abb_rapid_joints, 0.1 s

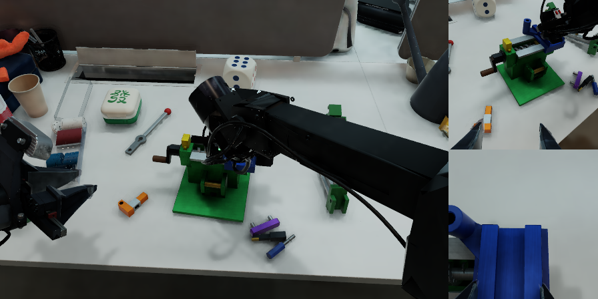R joints 42 113 94 -39 27 39, 423 -38 127, 62 -4 -78, -8 -100 -1, 46. L joints -8 38 37 -26 26 9, 252 191 223, 71 -55 -43, -58 -81 8, 43. Camera -32 -36 616, 68 5 -73, 7 -100 0
T_ROB_R: MoveAbsJ [42.0,113.3,93.8,-39.2,27.3,38.8], vmax, fine, tool0;
T_ROB_R: g_MoveTo 46.0;
T_ROB_L: MoveAbsJ [-8.5,37.5,37.1,-26.0,25.9,9.5], vmax, fine, tool0;
T_ROB_L: g_MoveTo 42.6;

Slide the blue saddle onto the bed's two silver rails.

T_ROB_R: MoveAbsJ [43.1,115.0,95.9,-38.9,26.7,39.7], vmax, fine, tool0;
T_ROB_R: g_MoveTo 0.0;
T_ROB_L: g_MoveTo 42.4;
